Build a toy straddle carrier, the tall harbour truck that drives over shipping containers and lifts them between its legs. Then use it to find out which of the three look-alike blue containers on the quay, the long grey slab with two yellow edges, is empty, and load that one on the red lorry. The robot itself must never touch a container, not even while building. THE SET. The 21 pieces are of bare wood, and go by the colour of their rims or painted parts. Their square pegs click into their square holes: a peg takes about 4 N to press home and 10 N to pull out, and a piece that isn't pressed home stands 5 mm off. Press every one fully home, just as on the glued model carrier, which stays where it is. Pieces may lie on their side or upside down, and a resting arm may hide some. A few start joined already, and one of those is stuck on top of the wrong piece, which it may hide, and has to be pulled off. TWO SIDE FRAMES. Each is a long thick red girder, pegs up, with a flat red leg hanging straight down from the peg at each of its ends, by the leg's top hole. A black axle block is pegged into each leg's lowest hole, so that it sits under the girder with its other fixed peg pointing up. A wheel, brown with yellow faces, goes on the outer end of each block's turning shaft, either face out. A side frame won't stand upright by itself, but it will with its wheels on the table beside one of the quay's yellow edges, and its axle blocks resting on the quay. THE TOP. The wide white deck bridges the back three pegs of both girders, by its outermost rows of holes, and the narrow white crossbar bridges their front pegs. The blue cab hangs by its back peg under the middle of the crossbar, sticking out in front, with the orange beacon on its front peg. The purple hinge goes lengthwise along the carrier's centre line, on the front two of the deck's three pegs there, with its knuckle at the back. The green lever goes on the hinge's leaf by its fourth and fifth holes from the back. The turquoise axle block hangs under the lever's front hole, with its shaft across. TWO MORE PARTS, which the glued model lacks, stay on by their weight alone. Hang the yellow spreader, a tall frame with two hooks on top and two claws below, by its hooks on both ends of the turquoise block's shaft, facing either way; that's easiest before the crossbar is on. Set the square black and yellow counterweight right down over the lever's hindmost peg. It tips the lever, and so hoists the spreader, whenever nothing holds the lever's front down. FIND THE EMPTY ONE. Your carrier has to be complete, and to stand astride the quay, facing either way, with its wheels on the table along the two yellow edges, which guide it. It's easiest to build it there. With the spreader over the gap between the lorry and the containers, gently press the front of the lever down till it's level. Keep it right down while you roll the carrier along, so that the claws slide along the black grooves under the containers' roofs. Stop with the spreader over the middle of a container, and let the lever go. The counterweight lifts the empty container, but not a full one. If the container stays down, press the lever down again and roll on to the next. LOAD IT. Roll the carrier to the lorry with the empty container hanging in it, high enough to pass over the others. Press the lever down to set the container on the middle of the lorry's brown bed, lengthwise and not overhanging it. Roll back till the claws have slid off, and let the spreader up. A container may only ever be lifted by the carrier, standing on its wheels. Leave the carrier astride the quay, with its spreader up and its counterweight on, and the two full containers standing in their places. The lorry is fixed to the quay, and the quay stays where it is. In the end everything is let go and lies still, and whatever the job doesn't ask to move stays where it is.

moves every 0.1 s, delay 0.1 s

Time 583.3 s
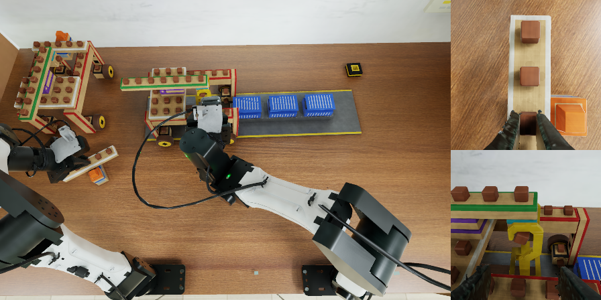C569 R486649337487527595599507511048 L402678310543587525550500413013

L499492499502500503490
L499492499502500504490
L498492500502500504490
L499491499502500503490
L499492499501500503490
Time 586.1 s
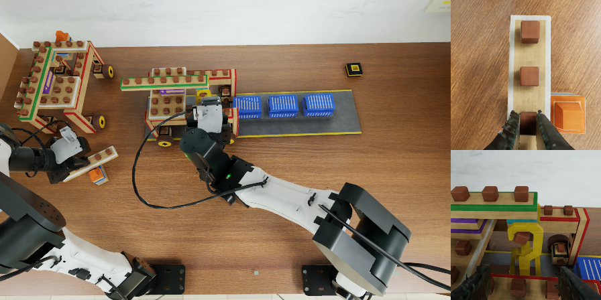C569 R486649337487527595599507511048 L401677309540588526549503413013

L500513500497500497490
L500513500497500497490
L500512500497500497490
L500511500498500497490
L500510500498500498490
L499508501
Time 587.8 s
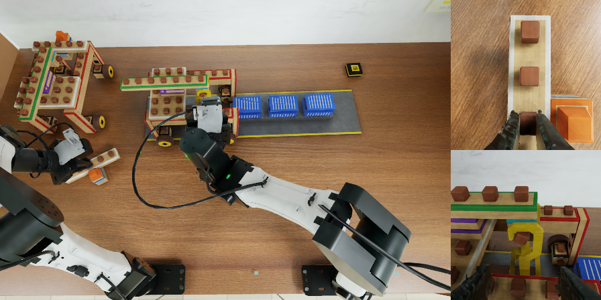C569 R486649337487527595599507511048 L401681309542588524549500413013

L500524483490502502490
L500524483490502502490
L500523483490502502490
L500523483490502502490
L500523483490502502490
L500516488494501501490
L501510493497501500490
L502505496499501500490
L503501499501500499490
L502501498
L502502498
L502502498
L502502498
L502502498
L502502498
L502502498
L502502498
L502502498
L502502498
L502502498
L502502498
L502502498
L500507495497500501490
L498512493495500502490
L498518488492501502490
L498524484489501503490
L497527482488501503490
L497530480487502503490
L497530480487502503490
L498530480487502503490
L498529480487502503490
L498530480487501503490
L498521486491501502490
L499512492495500501490
L500506497497500501490
L501500500500500500490
hold
hold
hold
hold
L501497500500500500490
L501493501501500499490
L501491502
L501489504503500499490
L500490504503500500490
L500490504503500500490
L500492503
L500494502502500500490
L500497501501500500490
L499500500
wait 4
R510500490499500500500 L501480502501500502490
R521500480497501501500 L503460504502500504490
R530498471497502501500 L518450503502500509490
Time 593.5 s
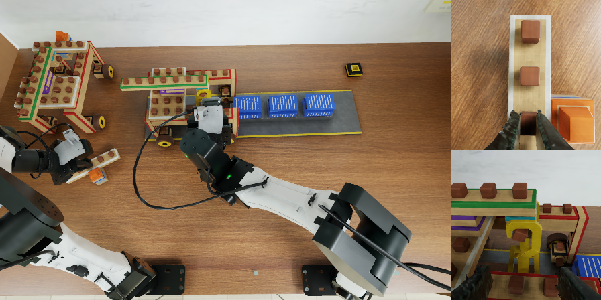C569 R487651336488529595599505511048 L401681309542587523549499413012

R532489468498502504500 L532443503503501514490
R536487470499503505500 L550440499503500518490
R541491473498504505500 L559446494502498518490
R547493484501506505500 L563449491503496518490
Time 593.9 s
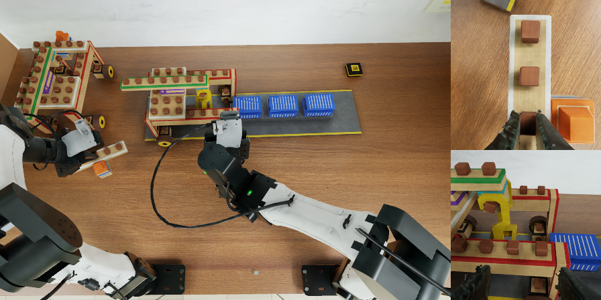C569 R498650326489532594599505510048 L414666311532591525542510410012

R551493495503508505500 L563450491506495518490
R555494506505510504500 L564450491510495516490
R556493511506510504500 L563451492513494513490
R551494511506509503500 L562451499516493506490
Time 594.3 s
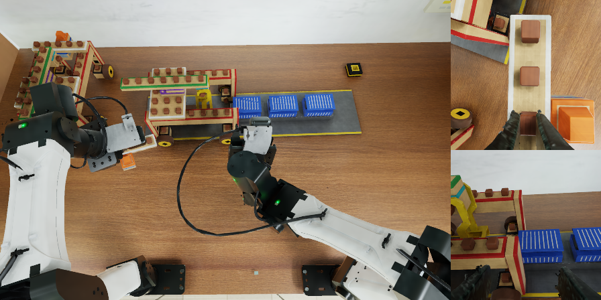C569 R514649325495529596599511502048 L439650310518593533532526409012

R545495509505507501500 L561450506517492501490
R536497507504505500500 L561460518513490495490
R530497506504504499500 L561465528511488491490
R518497503503502499500 L557470538508486487490
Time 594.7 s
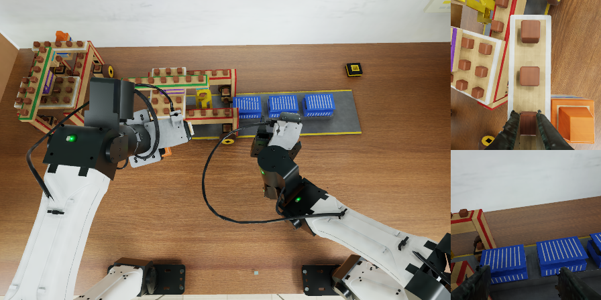C569 R528648329504523597599514492048 L464638314519587547527541413012

R510498500 L555477540503484485490
R504497499 L549480543500482484490
R503497499 L546480543500481483490
R504496499 L541482543498478483490
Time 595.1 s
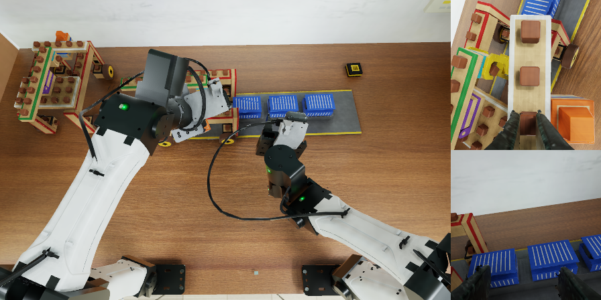C569 R531648329506522597599513491048 L484635328526583550539538416012

R504496499 L538483540497476483490
R503497499 L530486537495472484490
L523488533494469484490
L513490528493466485490
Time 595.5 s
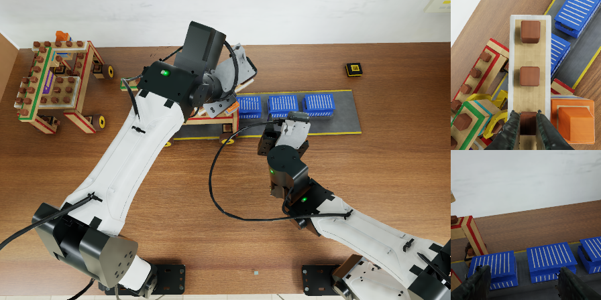C569 R532647329506521598599513491048 L498635341529582550559526423012

L506491525493463487490
L499493521494461489490
L494494519495460490490
L490495516497460491490
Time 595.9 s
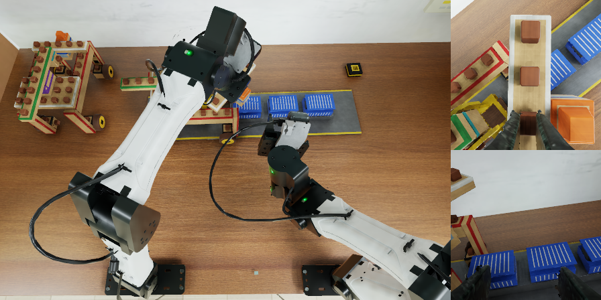C569 R532647329505521598599513492048 L502638348521585548584510447012

L489495516498460491490
L489496514499462492490
L489497514500464493490
L489504511501468495490
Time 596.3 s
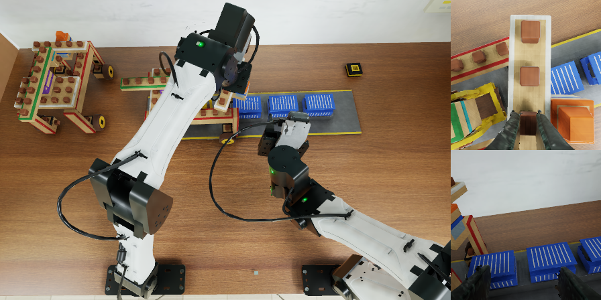C569 R532647329505521598599513492048 L501641352511587548596502473012

L489510509501470497490
L490509505503478498490
L492507503504485499490
L492507499502490501490
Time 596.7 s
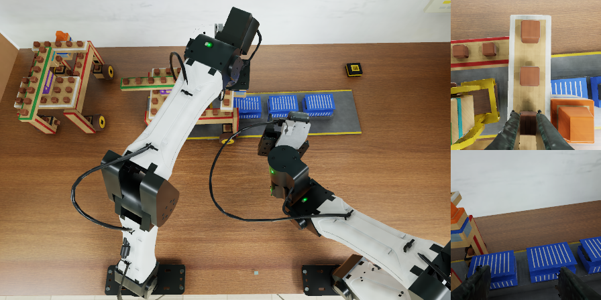C569 R532647329505521598599513492048 L500648355503588548600498497012

L493502498502493502490
L494494500503494501490
L494491499503495502490
L494489499503495502490
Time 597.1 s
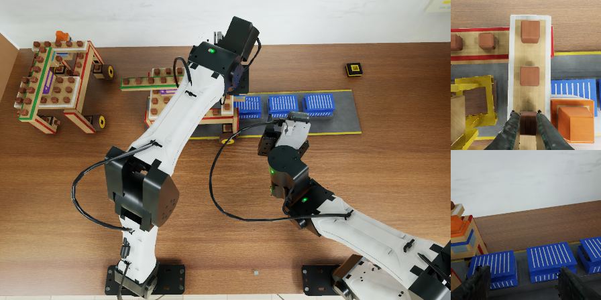C569 R532647329505521598599513492048 L500651355502588547600498499012

L494489499503495502490
L494489499503495502490
L494489499503495502490
L495489499503496501490
L497489500503498500490
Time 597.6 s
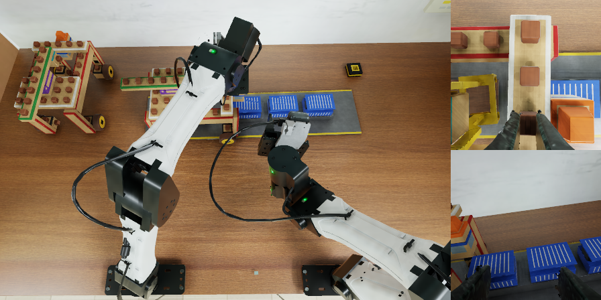C569 R532647329505521598599513492048 L499651355500588547600500501012

L498489500503499500490
L499490500
L500490499
L500491499
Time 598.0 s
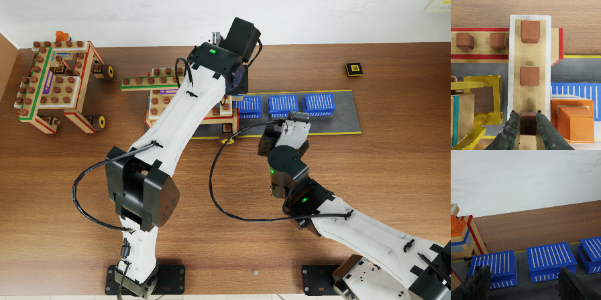C569 R532647329505521598599513492048 L498651355498588548600501503012

L500492499
L500496500
hold
L501503500
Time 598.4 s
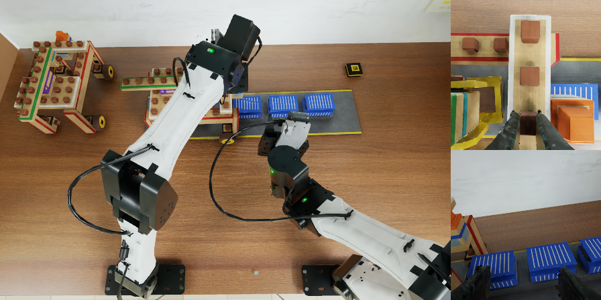C569 R532647329505521598599513492048 L498648355499587550600500503012

L501503500
L501503500
L501503500
L501503500
L501503500
L501503500
L501503500
L500503500
L501504501
L501506502499499500490
L501507502
L501508502
L501510503
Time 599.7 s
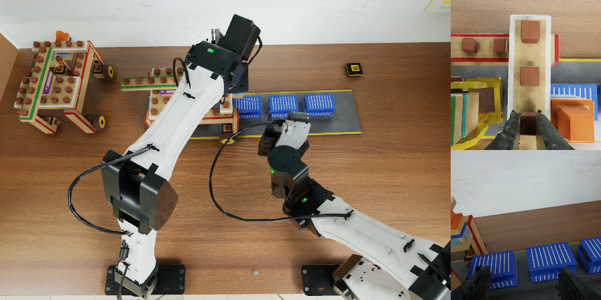C569 R532647329505521598599513492048 L498648355499586550600500503013

L501511502
L500514501497499501490
L499515500496499501490
L500516500496499501490
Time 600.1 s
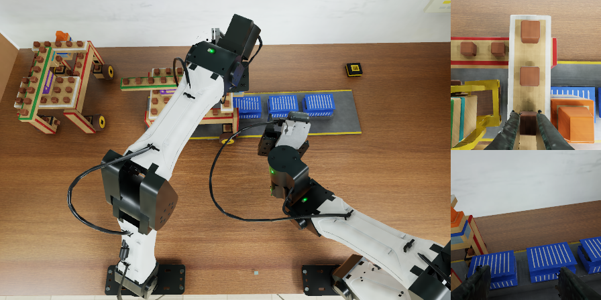C569 R532647329505521598599513492048 L499648355499586551600499503013

L500517500496499502490
L500518500496499502490
L500519500495499502490
L500519500495499502490
L499520501495499502490
L500518502496499501490
L500517501496499501490
L500518501496499501490
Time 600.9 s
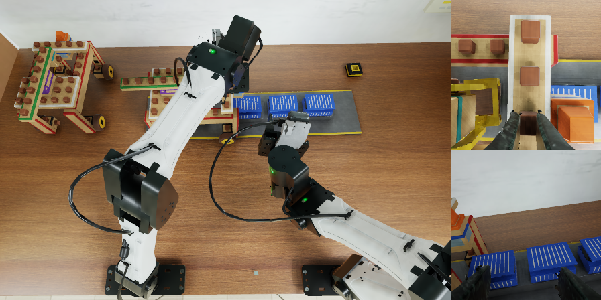C569 R532647329505521598599513492048 L499649355499586550600500503013

L500519501496499501490
L500519501496499502490
L500521501495499502490
L500521501495499502490
L500522501495499502490
L500520501495499502490
L500519501495499502490
L500518501496499501490
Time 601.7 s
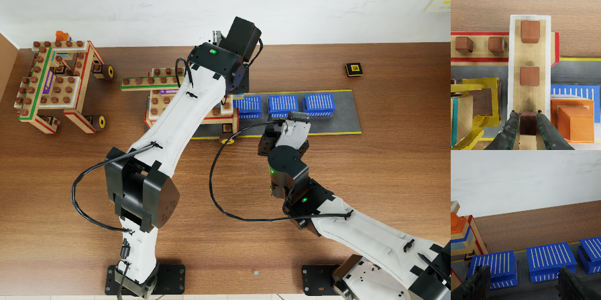C569 R532647329505521598599513492048 L499650355498587549600500503013

L500516502497499501490
L500514502497499501490
L500514502497499501490
L500513501497499501490
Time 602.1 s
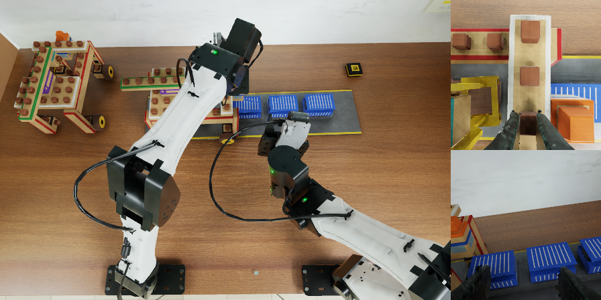C569 R532647329505521598599513492048 L499652355498588548600501503013

L500510501
L500509500
L500504500
L500503500
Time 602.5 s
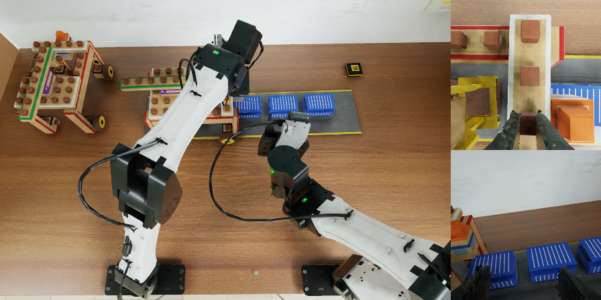C569 R532647329505521598599513492048 L499654356497588547600502504013

L500504500
L500503499
L500503499
L500503499
L500503499
L500503499
L500503499
L499503499
L499502500
L500501500500500500508
L500500500
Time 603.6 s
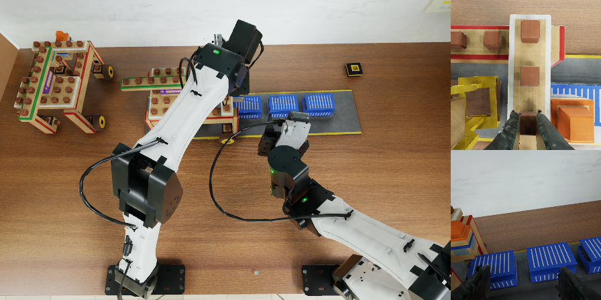C569 R532647329505521598599513492048 L499654356497588547600502504013

L500500500500500500514
L500500500500500500508
hold
L499496500
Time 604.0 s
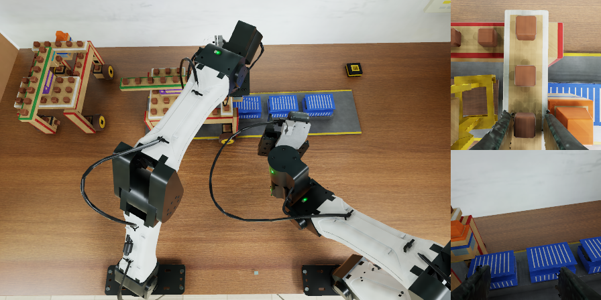C569 R532647329505521598599513492048 L499655356497589546600502503023

L498496500
L499496500
L499496500
L500497501
L500498503
L500511500498500501500
L500524497495501502500
L500542490489501503500
L499558482483502504500
L497575474477502506500
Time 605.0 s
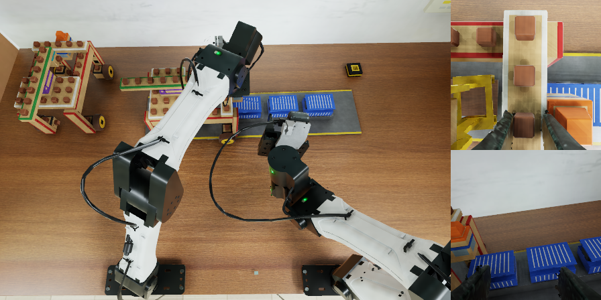C569 R532647329505521598599513492048 L499656356497589546600501503022

L496589468472502507500
L494603459466502508500
L492618450461503509500
L492612450462502508500
L492611451463502508500
L492611451463502508500
L492611450463503508500
L492611450463503508500
L492611450463503508500
L495587463471502506500
L498563476480502505500
L499541486487501503500
L500521494494501501500
L499507500498500501500
L500489504503500500500
L500485504503500500500
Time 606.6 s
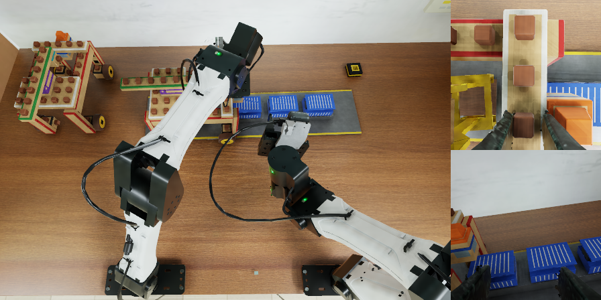C569 R532647329505521598599513492048 L499656356497589545600501503021

L500482503
L501476505503500500500
L502469506504500499500
L502473507505500498500
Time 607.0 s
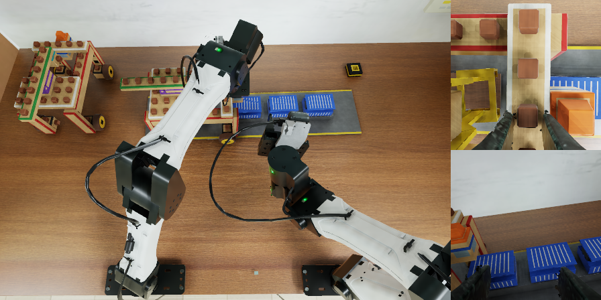C569 R532647329505521598599513492048 L499654354496591542600503503021

L502479507506500498500
L501487505504500499500
L501487505504500499500
L501487505504500499500
L501487505504500499500
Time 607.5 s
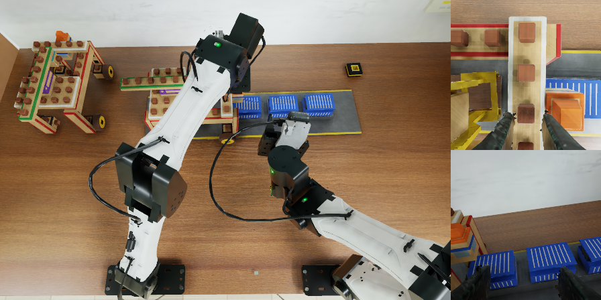C569 R532647329505521598599513492048 L499651355496590544600502503021

L501489503503500499500
L500493502
L499496501
L499497501
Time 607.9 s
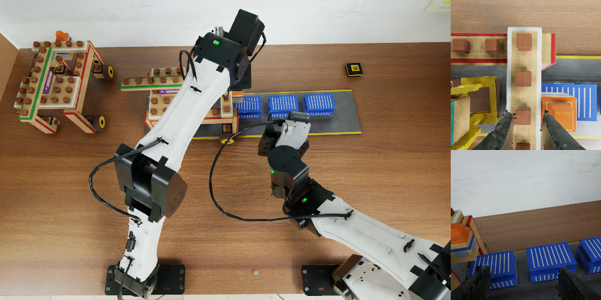C569 R532647329505521598599513492048 L500649356497589545600501503021

L499497500
L500498500
hold
hold
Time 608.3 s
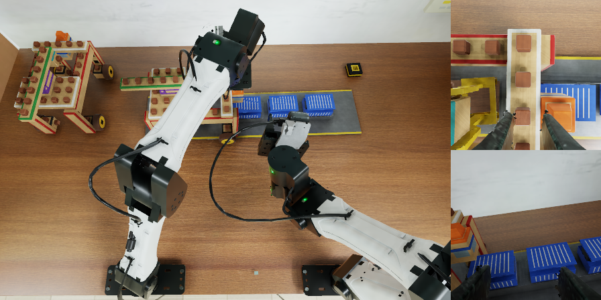C569 R532647329505521598599513492048 L500649356498589546600501503021

R511497510498501498518 L500494500
R522494520496502495518 L501489500
R533498531492502492508 L502486502
R534498537490500491500 L502490502
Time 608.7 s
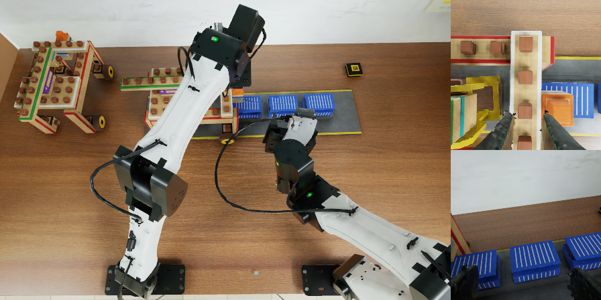C569 R539649332512526596599509486065 L499645356498589546600501503021

R540502543486498491500 L501498502
R544507547483496491500 L501503502
R548511550483493493500 L501506501
R549514552483491495500 L501506501
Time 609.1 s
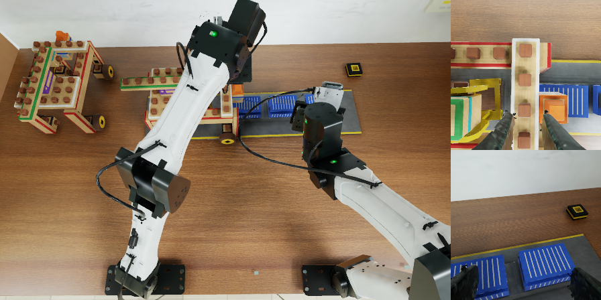C569 R559650345522540589597497478065 L499642356498588547600501504021

R547522551483489497500 L500506501
R544527550483487500500 L500505501
R538530546486486502500 L500503500
R534530543488485503500
